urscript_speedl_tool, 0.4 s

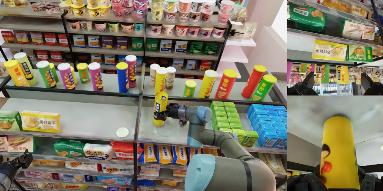R 113 854 772, -63 54 55, -66 0 -75, 68. L -496 735 412, -27 46 85, -95 -1 -30, 88. Camera 939, 2 69 72, 100 -3 0

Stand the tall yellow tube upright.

speedl(in_tool([0.009, 0.000, 0.006, 0.00, 0.00, 0.00]), a=5) # right
rq_move(111) # right
speedl(in_tool([0.000, 0.000, 0.000, 0.00, 0.00, 0.00]), a=5) # left
rq_move(0) # left
